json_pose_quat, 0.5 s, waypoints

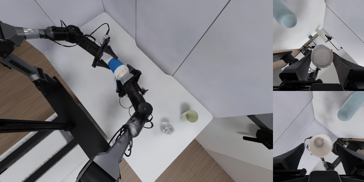R 352 -48 269, 28 91 -32, -76 0 -64, 96. L 352 44 270, 27 -91 -32, 75 -1 66, 61. Camera 232 -269 832, 19 20 -96, 74 -67 0
{"right": {"position": [0.352, -0.048, 0.269], "rotation": [0.562, -0.689, 0.431, 0.151], "gripper": 0.096}, "left": {"position": [0.352, 0.044, 0.270], "rotation": [0.563, 0.696, 0.421, -0.149], "gripper": 0.061}}

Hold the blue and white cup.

{"right": {"position": [0.350, -0.049, 0.264], "rotation": [0.561, -0.691, 0.431, 0.149], "gripper": 0.091}, "left": {"gripper": 0.059}}
